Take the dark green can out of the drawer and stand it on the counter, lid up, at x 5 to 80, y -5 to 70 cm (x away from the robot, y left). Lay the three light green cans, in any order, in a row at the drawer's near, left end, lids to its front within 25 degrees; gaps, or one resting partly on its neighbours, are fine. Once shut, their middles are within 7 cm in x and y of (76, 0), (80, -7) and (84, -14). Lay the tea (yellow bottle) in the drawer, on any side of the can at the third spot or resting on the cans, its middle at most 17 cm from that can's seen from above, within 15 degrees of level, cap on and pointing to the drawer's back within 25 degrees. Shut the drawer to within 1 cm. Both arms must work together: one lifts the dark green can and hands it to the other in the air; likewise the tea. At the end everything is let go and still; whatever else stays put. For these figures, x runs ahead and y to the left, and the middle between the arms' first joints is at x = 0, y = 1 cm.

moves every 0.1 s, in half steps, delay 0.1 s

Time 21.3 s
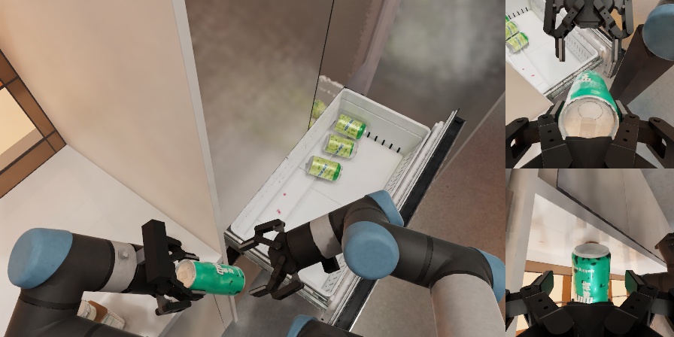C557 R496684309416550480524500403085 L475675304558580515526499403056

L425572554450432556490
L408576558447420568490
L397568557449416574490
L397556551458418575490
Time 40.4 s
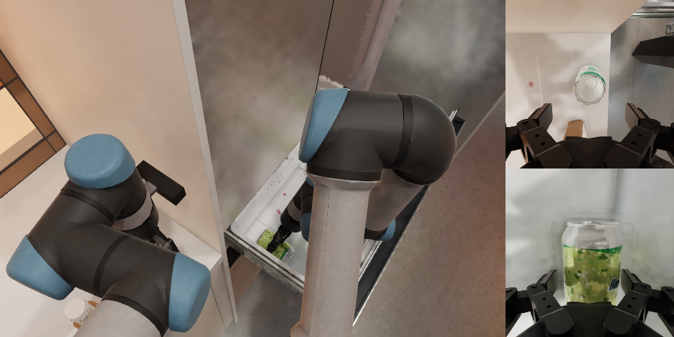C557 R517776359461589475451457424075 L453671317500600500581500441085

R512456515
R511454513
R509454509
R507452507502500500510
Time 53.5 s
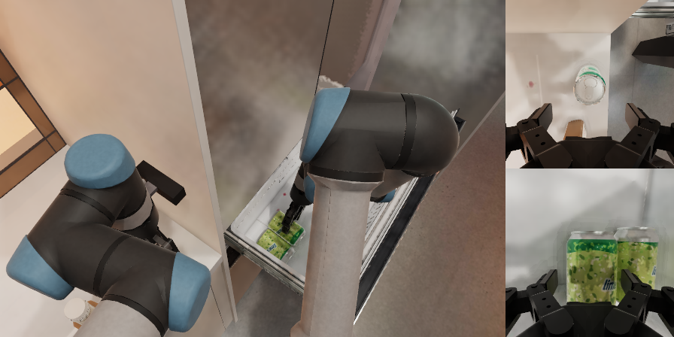C557 R530772374476591465451457424075 L453671317500600500581500441085

R505446508502502500510
R504446504500502500510
R502456502
R502468502
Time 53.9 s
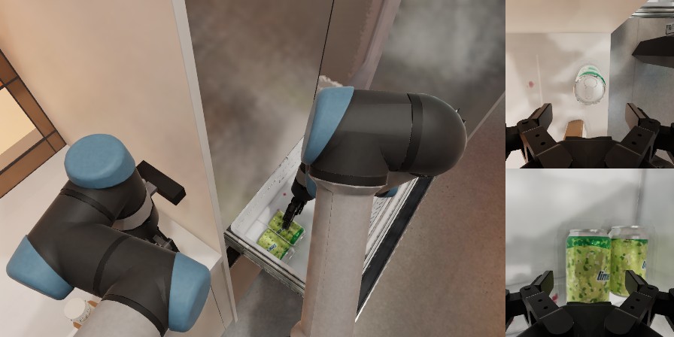C557 R530767375476591465451458424085 L453671317500600500581500441085

R502478502
R502486502
R502490502
R502492502
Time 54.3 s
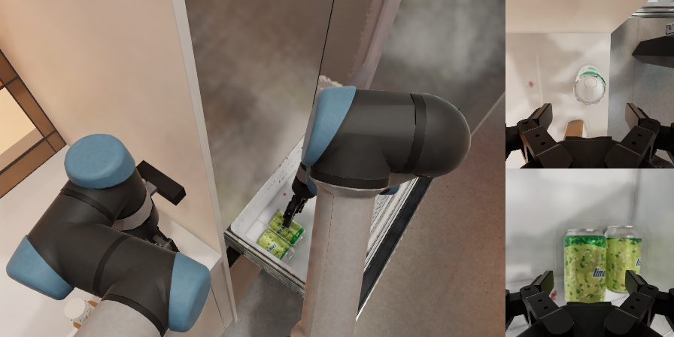C557 R530764375476591465450458424085 L453671317500600500581500441085

R502494502
R500496500
hold
hold
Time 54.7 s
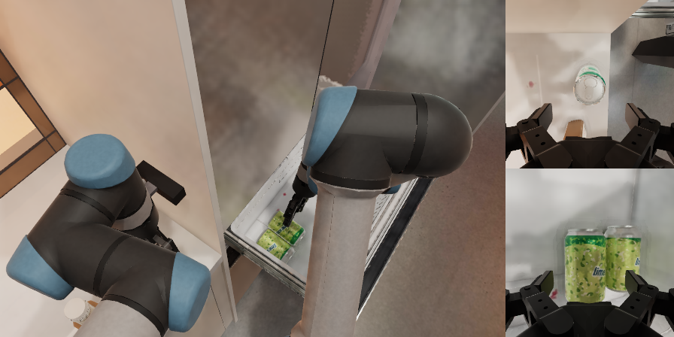C557 R530763375476591465450458424085 L453671317500600500581500441085

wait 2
R505504512504498500500
R519510546514496497500
R540520596527494491500
R567528658542492483500
R593530715558490476500
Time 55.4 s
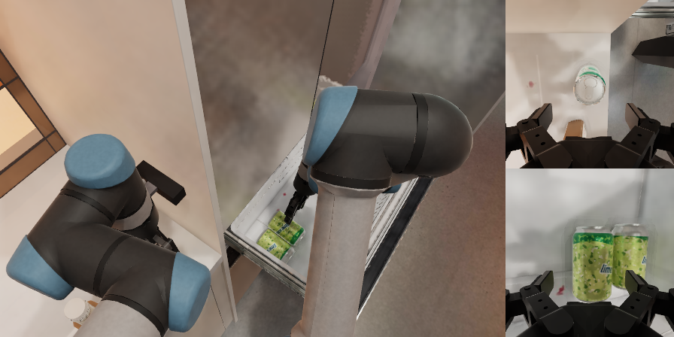C557 R532764380478593469451462422085 L453671317500600500581500441085

R620526765573488468500
R601518717560490474500
R618506739567490469500
R631490752572492462500
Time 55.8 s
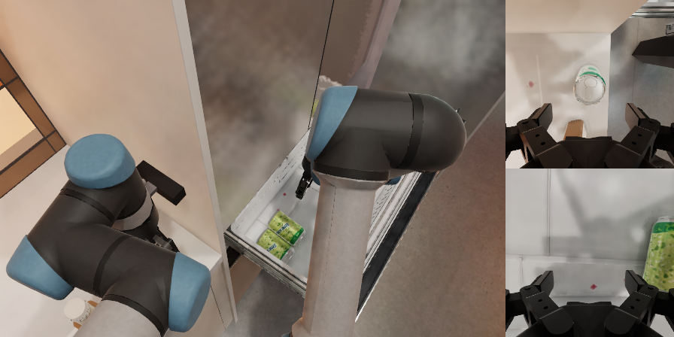C557 R544767407489599494452489413085 L453671317500600500581500441085

R608490702557494470500
R626474718564496463500
R636458717568500461500
R609464672555500468500
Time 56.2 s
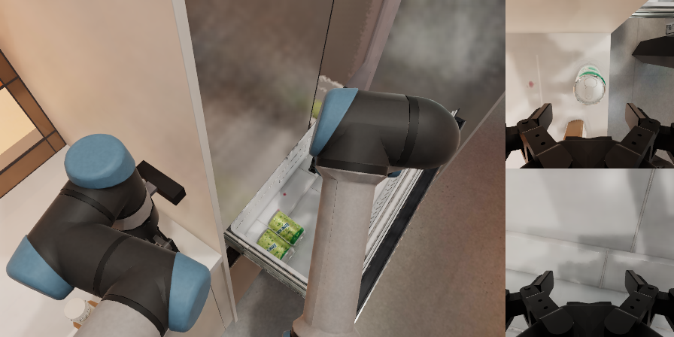C557 R558765434502598520455519413085 L453671317500600500581500441085

R619450672559502466500
R617442659559504464500
R618436648559506464500
R606436628553506466500
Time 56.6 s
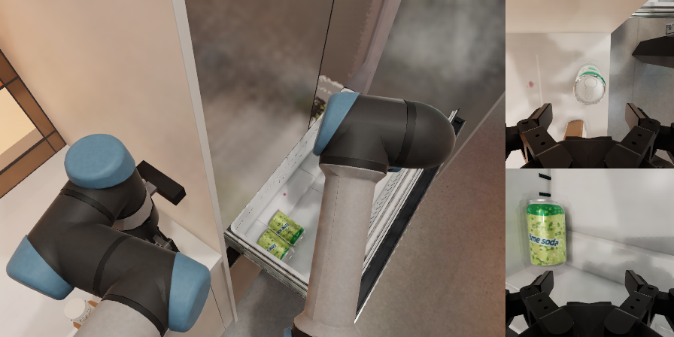C557 R572759455516588544459546422085 L453671317500600500581500441085

R584450594541506474500
R556468558526504481500
R534484533515502488500
R518496516507502493500
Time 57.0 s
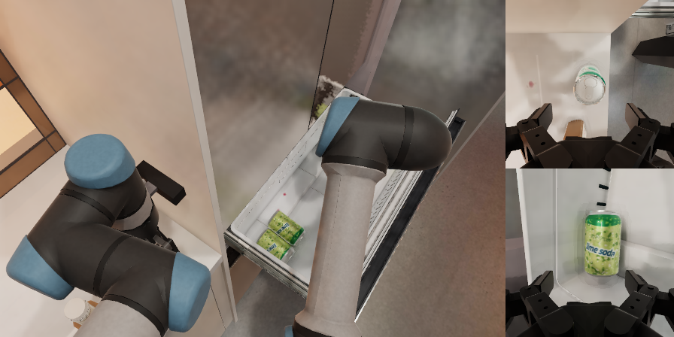C557 R583752468527576559464565433085 L453671317500600500581500441085

R509502507
R504504504
R502506500
R502506500
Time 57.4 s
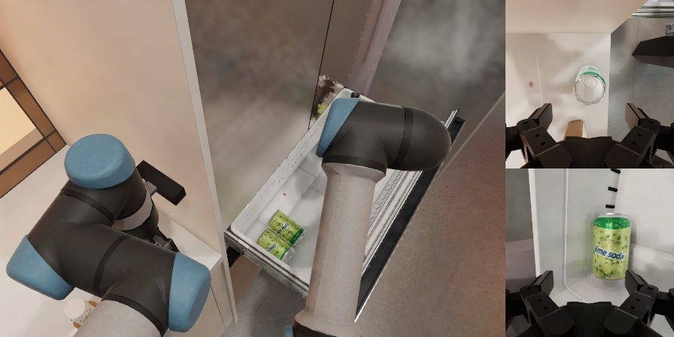C557 R584751470528574561465567435085 L453671317500600500581500441085

R500506500
R500504500
hold
hold
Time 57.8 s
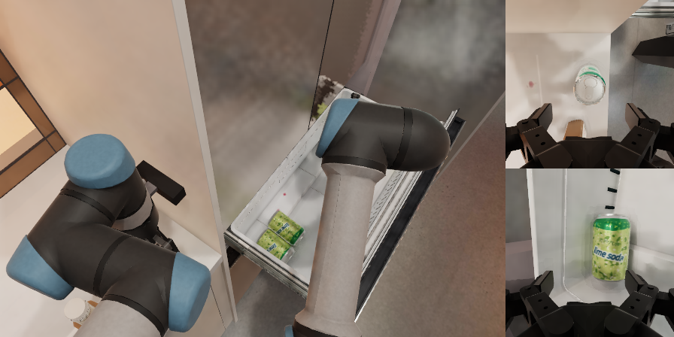C557 R585751470529574561465567435085 L453671317500600500581500441085

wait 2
R500510500500500500492
R502522502500500500492
R504532502500500500492
R506538503
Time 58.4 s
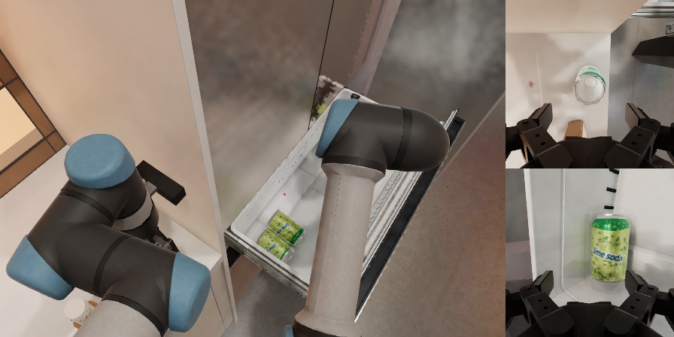C557 R585753470529574560465567435082 L453671317500600500581500441085

R508542503500502500500
R510544503
R510546503
R510546503
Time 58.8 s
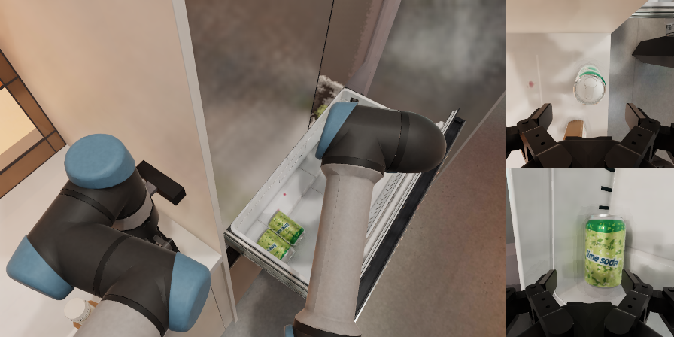C557 R585757470529574560465567435077 L453671317500600500581500441085

R510546503500504500500
R510546503
R513546505
R513546507
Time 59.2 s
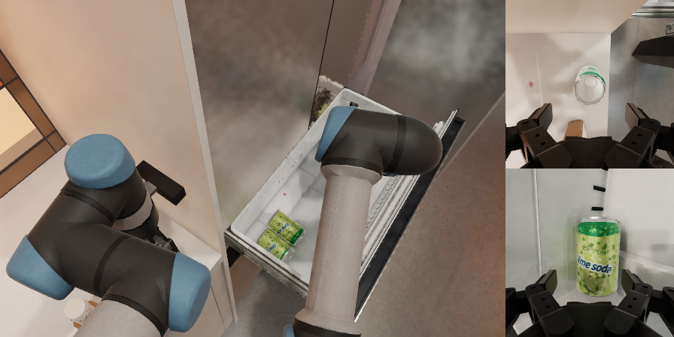C557 R586763470530574560464567435077 L453671317500600500581500441085

R513544511
R514542515
R516540520
R517538524
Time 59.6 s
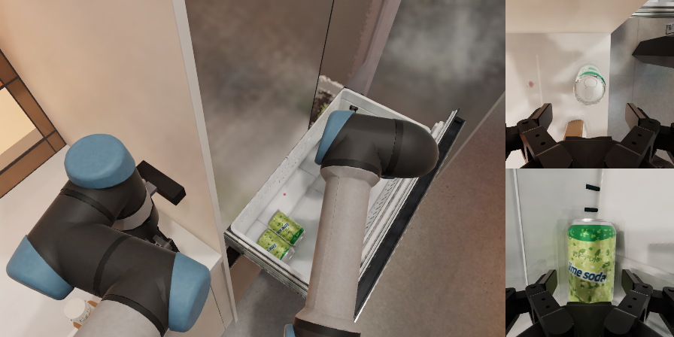C557 R587768472530574560464567435077 L453671317500600500581500441085

R514532521
R512526517
R509522513
R507518511
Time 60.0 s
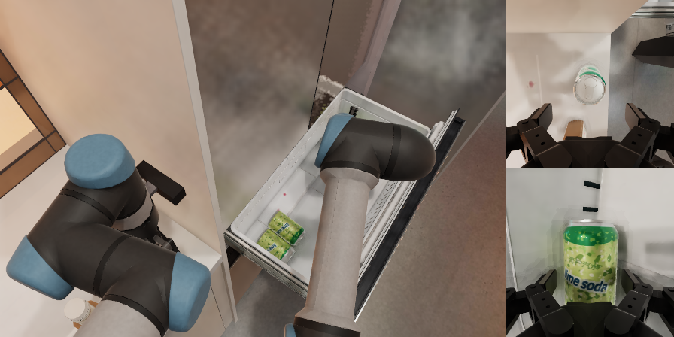C557 R589772474530574560464567435077 L453671317500600500581500441085

R507514507500502502491
R505510506500502502491
R504508504500502502487
R502506502498500500487
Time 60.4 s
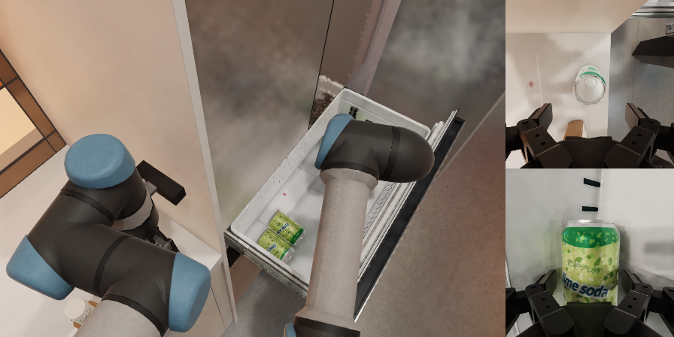C557 R590774475530574560463567436074 L453671317500600500581500441085

R502504500498500500490
R502504500498500500493
R502502500500500500491
R502502500500500500491
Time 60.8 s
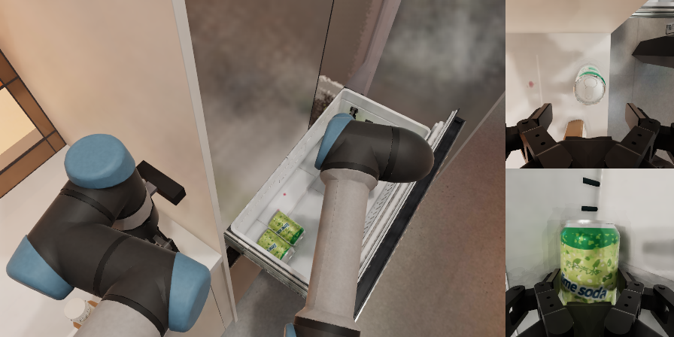C557 R590774476530574560463567435064 L453671317500600500581500441085

R502502500500500500477
R502500500500500500477
R502500500500500500477
hold
